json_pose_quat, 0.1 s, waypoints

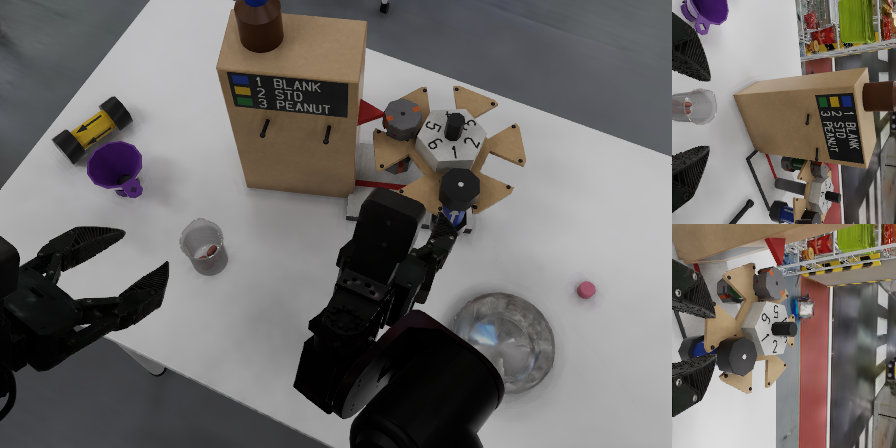R 497 49 177, 88 -2 -48, -1 -100 2, 35. L 317 304 189, 85 -14 -50, -17 -99 -1, 61. Camera 158 -4 826, 39 19 -90, 43 -90 0
{"right": {"position": [0.497, 0.049, 0.177], "rotation": [0.014, 0.859, 0.000, 0.511], "gripper": 0.035}, "left": {"position": [0.317, 0.304, 0.189], "rotation": [0.038, 0.864, -0.074, 0.497], "gripper": 0.061}}

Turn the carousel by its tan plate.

{"right": {"position": [0.542, 0.060, 0.197], "rotation": [0.029, 0.838, -0.035, 0.543], "gripper": 0.036}, "left": {"gripper": 0.062}}
